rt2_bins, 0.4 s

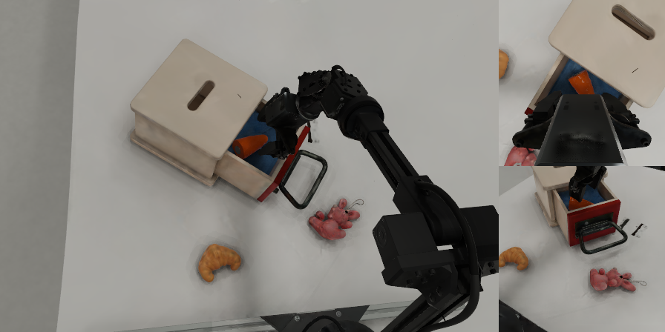R 328 72 113, 5 33 -94, 100 -2 5, 51. Camera -2 249 766, 38 -20 -90, -8 -98 18

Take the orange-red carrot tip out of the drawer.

0 128 130 121 129 128 133 20
